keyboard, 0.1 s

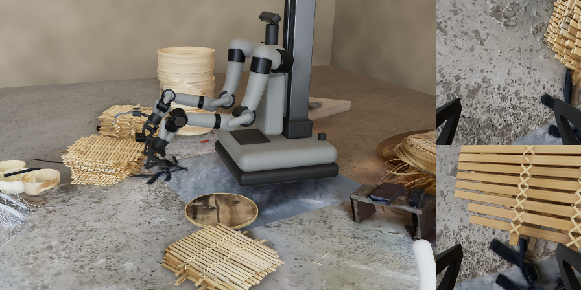R -359 716 2045, -49 79 -36, -19 31 93, 90. L -303 716 1772, -60 79 14, -20 -31 93, 90. Base. Camera 908, 0 34 94, 100 0 0

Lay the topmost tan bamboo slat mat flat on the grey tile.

R> x1 L> x1 B 3 -4 -0.4
